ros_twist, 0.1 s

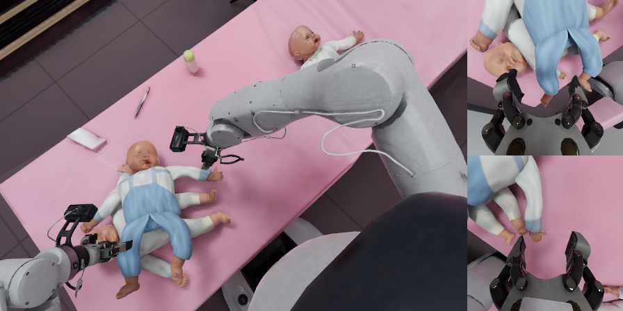R 452 -27 134, 11 33 -94, 68 -72 -17, 83. L 389 326 209, 1 -27 -96, -57 -79 22, 94. Camera 239 29 924, 20 -15 -97, -62 -79 0

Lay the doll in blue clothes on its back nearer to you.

right_twist: {linear: {x: 0.011, y: 0.056, z: 0.001}, angular: {x: -0.01, y: 0.02, z: 0.08}}
right_gripper: {position: 0.084}
left_twist: {linear: {x: -0.008, y: 0.002, z: -0.007}, angular: {x: 0.01, y: 0.07, z: -0.02}}
left_gripper: {position: 0.093}
